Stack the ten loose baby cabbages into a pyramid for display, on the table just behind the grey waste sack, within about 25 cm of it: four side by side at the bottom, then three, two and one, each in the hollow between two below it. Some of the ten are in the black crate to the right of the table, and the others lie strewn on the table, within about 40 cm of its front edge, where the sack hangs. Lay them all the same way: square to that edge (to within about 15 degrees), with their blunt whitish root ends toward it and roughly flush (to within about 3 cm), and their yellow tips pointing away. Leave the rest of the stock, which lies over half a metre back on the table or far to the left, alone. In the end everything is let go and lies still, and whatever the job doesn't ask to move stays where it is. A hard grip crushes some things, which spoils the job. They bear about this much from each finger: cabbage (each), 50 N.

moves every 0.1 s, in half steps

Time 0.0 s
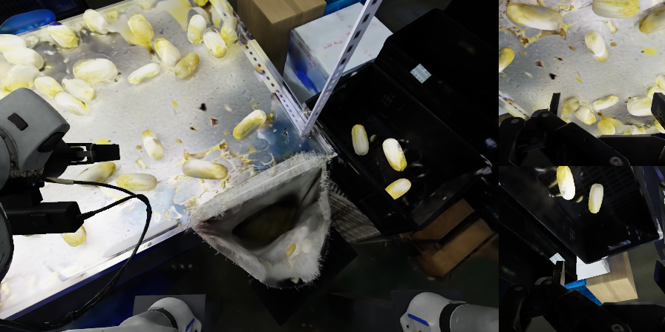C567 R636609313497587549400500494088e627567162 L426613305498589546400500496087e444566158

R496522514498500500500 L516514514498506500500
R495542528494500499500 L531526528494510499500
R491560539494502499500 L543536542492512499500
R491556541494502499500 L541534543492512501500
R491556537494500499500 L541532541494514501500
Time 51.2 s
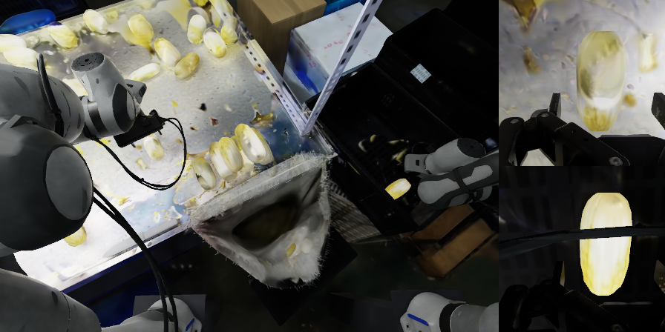C567 R648748332500600499552500415088e647582290 L413695355500600499414499449088e434556266

R501554504 L500552502
R504548502 L500548504
R503536504 L500534504
R501530504 L498526504
R501516504500498498460 L500512502502498500460
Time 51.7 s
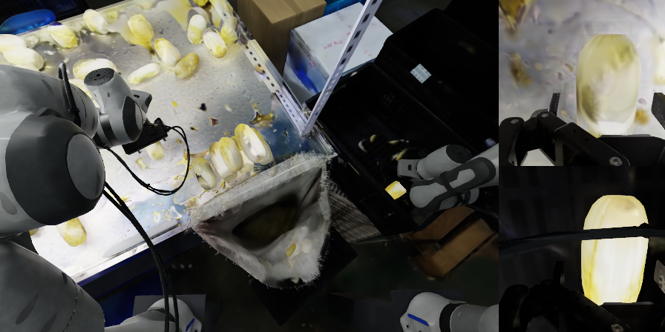C567 R648757332500600499553500415087e647591295 L413705355500600499414500449087e433561272

R502508502500498498460 L500506502502498500460
R502504502500500498460 L500502502500500500460
R504504500500500500460 L500502500500500500460
R504504500500500500460 L500502502500500500460
R502504500502500500460 L500502500500500500460
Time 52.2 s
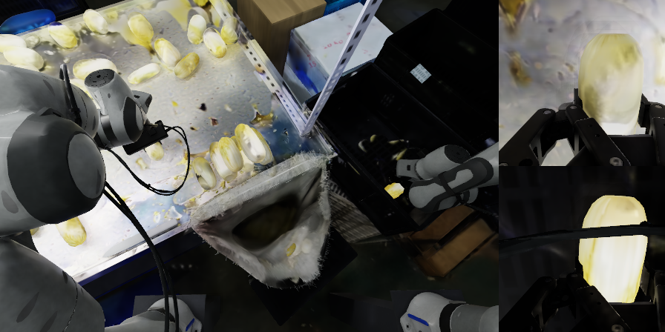C567 R648758332500600499553499415054e646591295 L413705356500600499414500448050e433561272

R502494500502500500460 L500490500500500500460
R502482502500500500460 L500480500500500500460
R502454500 L500452500500500500460
R500432498 L500434498
R499408496 L499410496
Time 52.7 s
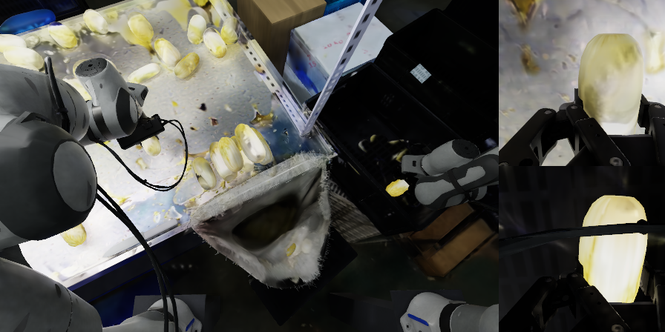C567 R649748333501600500553499415053e647583291 L413695356500600500414500448049e434557267

R497398494 L499398496
R499434496 L500436496
R499480494 L500482496
R496514498 L498514500
R498506502 L498504502
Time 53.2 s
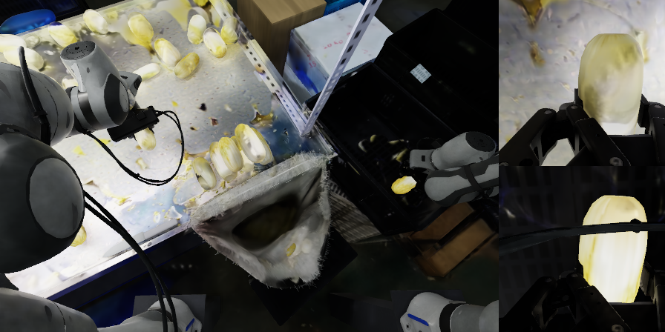C567 R648738332500600499553499415053e648573285 L413685356500600500414500448049e435553261

R504494502 L500492500
R502496500
hold
hold
hold
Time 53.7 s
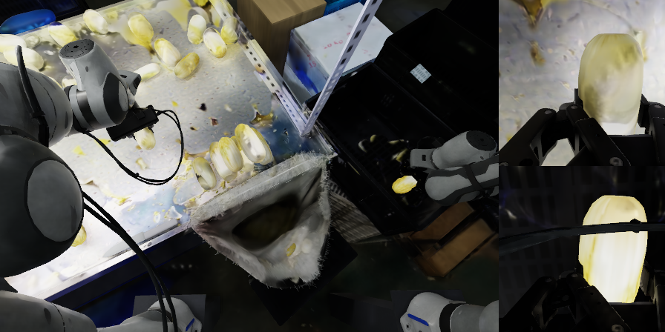C567 R648737332500600499553499415053e647572284 L413685356500600500414500448049e436552260

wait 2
R490476499502506500490 L521494493
R480454498502512500490 L542490483
R470436494500516500490 L561484475500502500490
R468438494498516500490 L560484473
R470440496498516500490 L556484473500502500490
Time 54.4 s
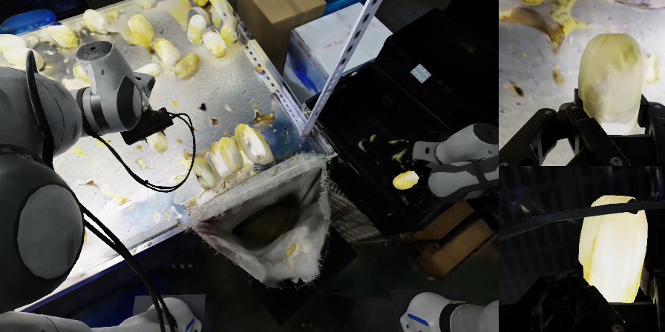C567 R643724332501600500543500410053e643563276 L425682351500600499414500449049e439549255

R470440496498516502490 L558486473500504500490
R470438496500516502490 L558484473
R472438495500518502490 L558484473
R469438492498518500490 L558484475502502500490
R466438496498516500490 L560484473
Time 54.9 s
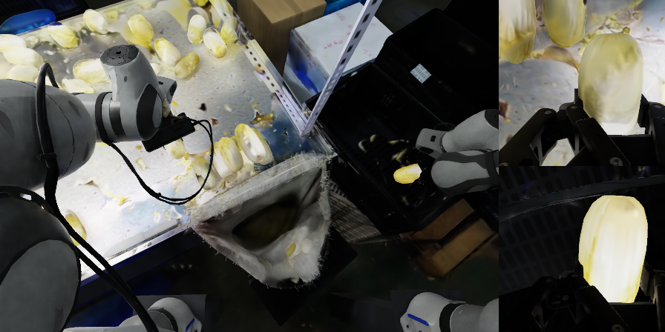C567 R636708331500600500528500404053e638552264 L441678345500600500413500451049e443545247

R464440498500516500490 L560486473500502500490
R463444493500516502490 L558486473
R455452492498516502490 L556484475500502500490
R446454495498518500490 L556484473
R438464494500518500490 L558484473500502500490
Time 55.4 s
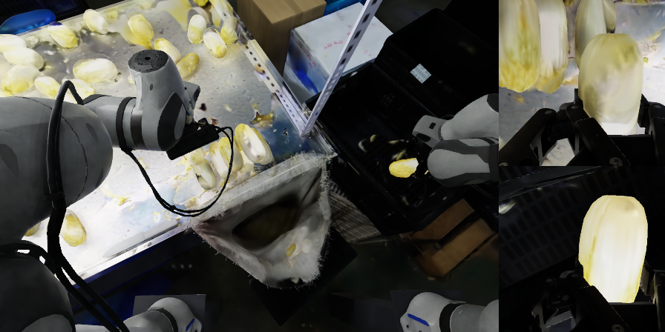C567 R626696331500600500515499401053e630546253 L455675339500600500412500453049e445543241

R436470492500516500490 L560486473498504500490
R436476492500516502490 L553496476
R436478494500516502490 L547506478
R434480494500516500490 L526530487
R434480494498518500490 L511546495
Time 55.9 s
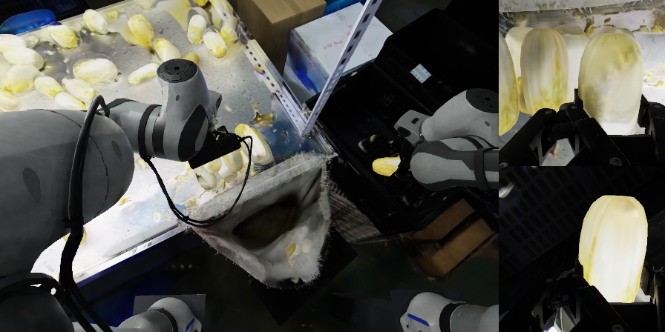C567 R608689329500600500498500400053e624543246 L468677333500600499411500455049e448543239

R434480494498518500490 L498556502
R434480496498516500490 L500552502
R432482494500516500490 L500546500
R432482494500516502490 L500546500
R434482494500516502490 L500538502
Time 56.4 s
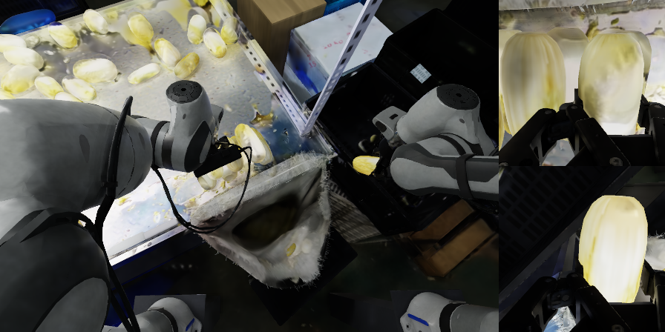C567 R590684328500600500483500401053e620543243 L468690333500600499411500455049e449546249

R434482496498518500490 L500526502
R432484496498518500490 L500510502
R432484496500516500490 L500502500
R432488496500516500490 L500500500500502500514
R432486494498516500490 L500500500500502500508
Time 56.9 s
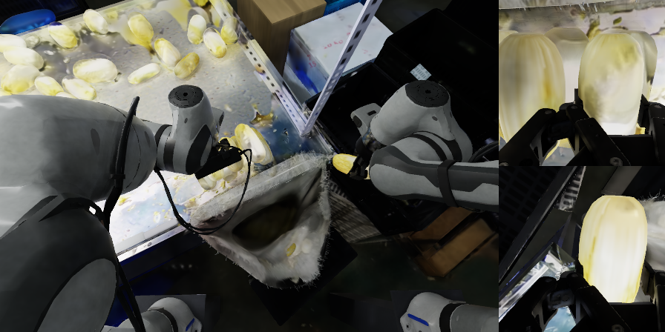C567 R573680326500600500467500405053e617543243 L468693333500600499411500455052e449547251

R432486496498516500490 L500500500500500500508
R434486498498516500490 L498500500
R432486496500516500490 L500482500
R432486498500516500490 L498466500
R434484498498516500490 L498442498
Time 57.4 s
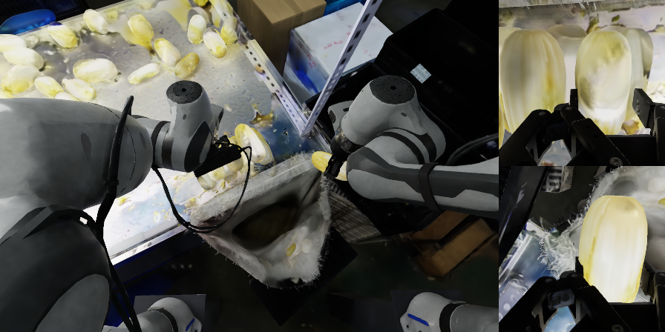C567 R556676325500600500453500412053e614544245 L468688334500600500411500455057e449546248

R434486500498516500490 L500436496
R431486506498516500490 L491438491
R433486508500516500490 L481444488
R432486514498516500490 L460470479500498500531
R436484516498516498490 L445492471500496500531
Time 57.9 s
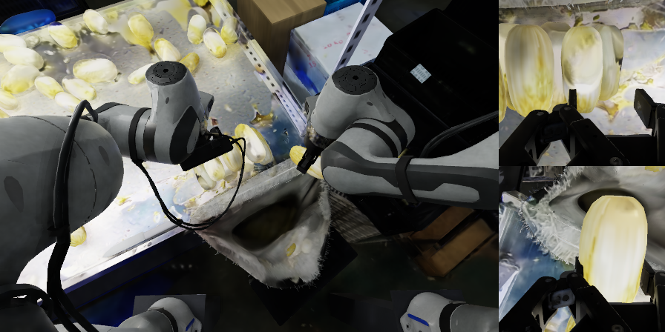C567 R538672327499600500441500420053e611547252 L462675331500600500411499454063e446542235

R433486520498516498490 L438506466500496500529
R435486522500518500490 L441502471500496500520
R437486524500518500490 L443500469500496500511
R439486525500516500490 L441502469
R437484524498516500490 L439504470500496500500
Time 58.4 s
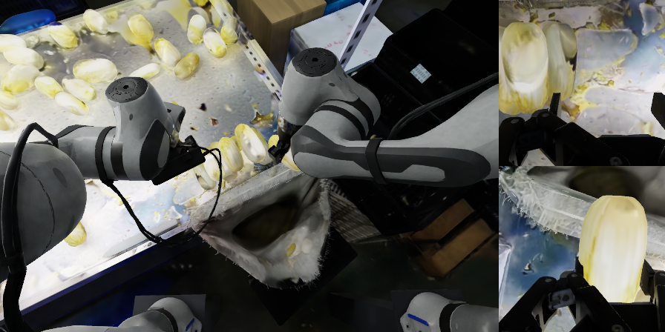C567 R522668332499600500429499430053e606553261 L446676323500600499413499450087e444540228

R437486524498516500490 L439502470
R436486526498516498490 L441502471502498500500
R437486524500516498490 L441502471502496500500
R437486524500516498490 L441502469
R437484524500516500490 L441502471500496500500
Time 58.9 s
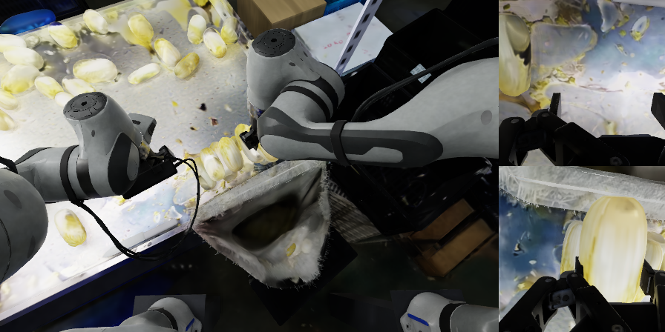C567 R506664339499600501419500442053e597561269 L430677315500600500415499447087e441540222

R436486526498516500490 L439502470
R436486526498516500490 L439502468500498500500
R437486524498516498490 L441502471500496500500
R437484524500516498490 L441502471
R462490513500510500490 L441504471500498500500
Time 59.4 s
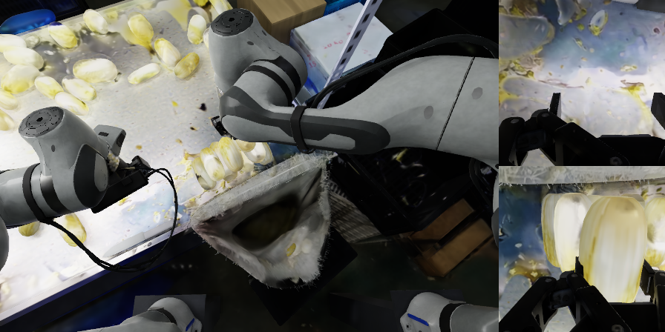C567 R490660345500600501411500454053e587572274 L414677308500600499417500444087e440540218

R489498505 L441502471500496500500
R506502501 L441502471502496500500
L441502471502496500500
R495500495 L441502469
R497500496 L441502471500498500500
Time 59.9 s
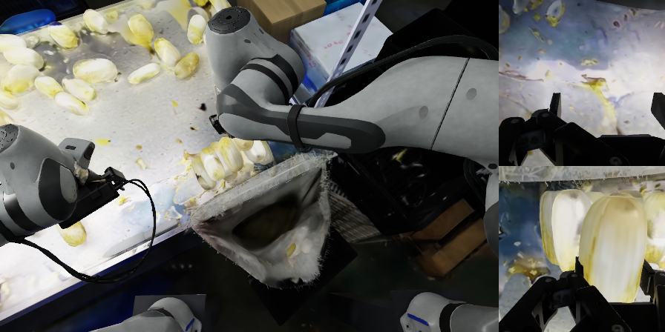C567 R490660345500600501411500454053e586573274 L398678300500600500419500441087e438540216

L439502470500496500500
L439504470
L441504473498496500500
L441504475
L439502472500498500500
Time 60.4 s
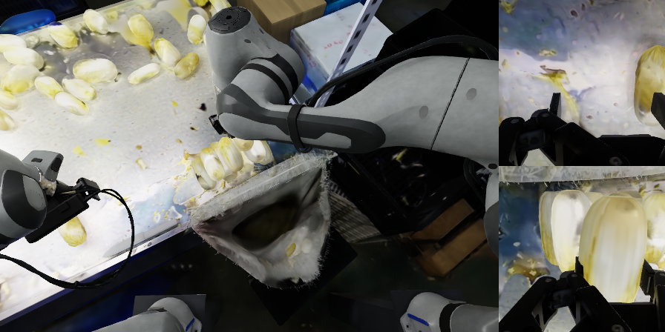C567 R490660345499600500411500454053e586573274 L382679292500600500422500438087e435540217

L439502470500496500500
L466502482
L471504488
L467504486500498500500
L458502481
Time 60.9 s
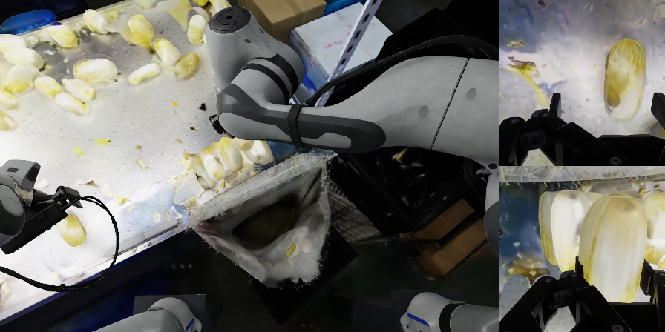C567 R490660345499600500411499454053e586573274 L372679287500600500423500436087e433540219

L479500489
L486500496
L483502494500498500500
L479502491
L485502494
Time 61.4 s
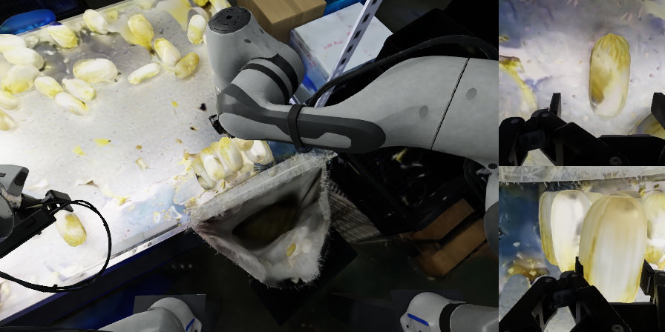C567 R490660345499600500411499454053e586573274 L367679285500600500424500435087e432540220

L487502494
L487502494
L487502494
L489502495
L492502497
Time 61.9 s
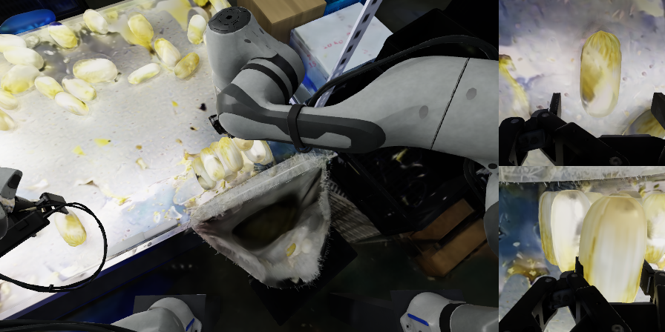C567 R490660345499600500411499454053e586573274 L364680283500600500424500435087e431541221

hold
hold
hold
hold
L494522501
L490542501
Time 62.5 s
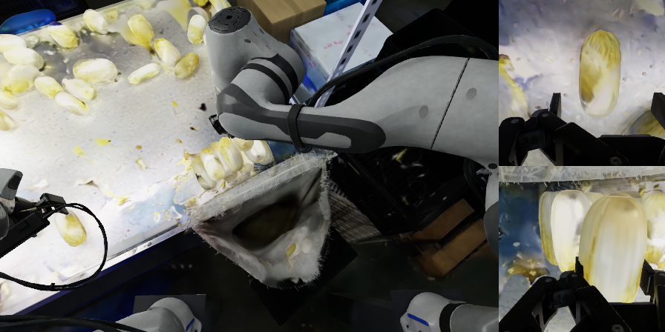C567 R490660345499600500411499454053e586573275 L363682283500600500424500435087e430541224

R500524500 L488560501
R500548502 L490558503
R500566504 L494554503
R501564504 L498554502
R500552502 L501550504
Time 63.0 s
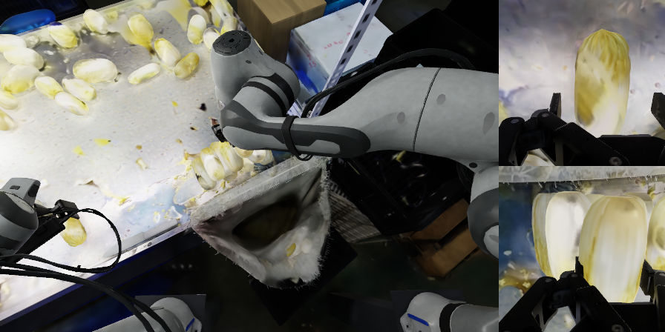C567 R490673345499600499411499454053e585577277 L362697283500600500424500435087e424545240

R500546502 L500546502
R500534502 L496534500
R502524502 L498526500
R502510502 L500512502500498500460
R500506502 L500504502500498500460
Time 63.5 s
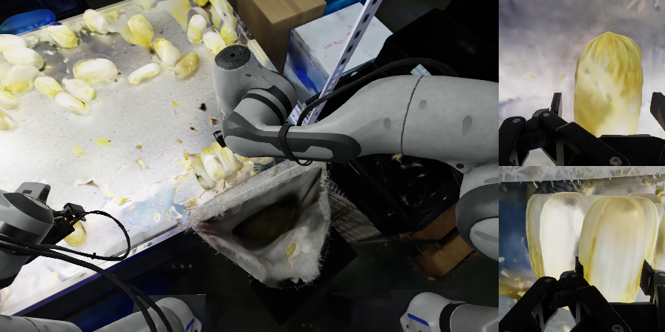C567 R490680345499600499411499454053e584579278 L362705283500600500424500434081e421549248

R500502502500500498514 L500500502500500500460
R500500502500500498508 L500500500500500500460
R502500502502500498508 L500500500500500500460
L500500500500500500460
R502492498 L500490500500500500460
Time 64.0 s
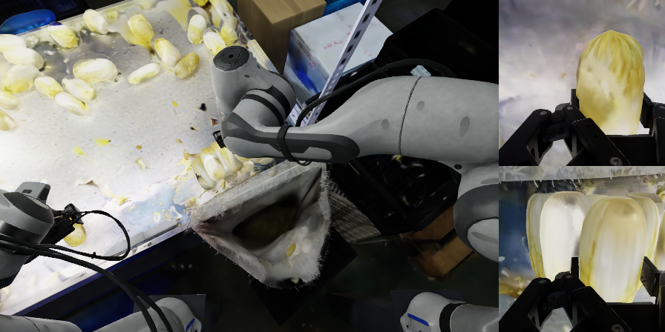C567 R490680345500600500411500454061e583579278 L361705283500600500424500434055e421548247

R500478500 L500480500500500500460
R502454500 L502452500500500500460
R500440498 L502434498
R500414496 L502410496
R500398496 L503398494
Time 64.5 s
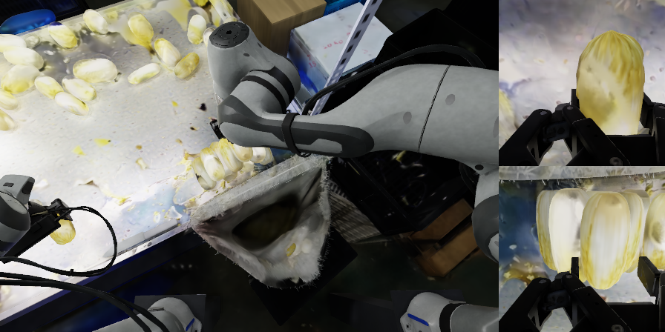C567 R490664346500600501411500454061e585575275 L361689284500600500424500434055e426543235

R500436496 L504434497
R500486498 L502480496
R498520500 L500514500
R500506502 L500506504
R502494500 L500494502
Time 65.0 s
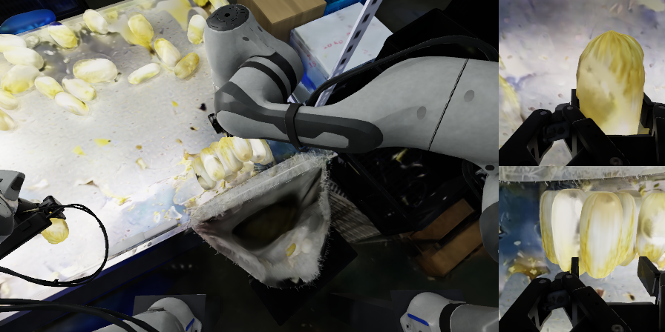C567 R490659345500600500411500454061e585573274 L361684283500600499425499434055e428541227

L500496500
hold
hold
hold
hold
R522498489500500500527 L519496508500516500490
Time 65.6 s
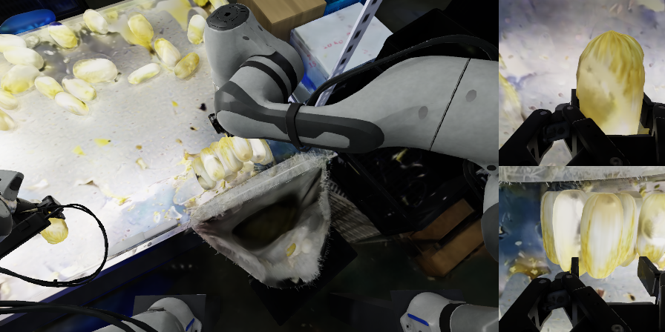C567 R490659345500600500411500454062e586572273 L362684283500600500423500436055e429541226

R543496477500500500527 L538492519500532500490
R562492467500500502525 L550490522500536500490
R565492466500500502515 L544490518500536500490
R563496465500500502505 L542490517500536500490
R561496465 L546488520500536500490
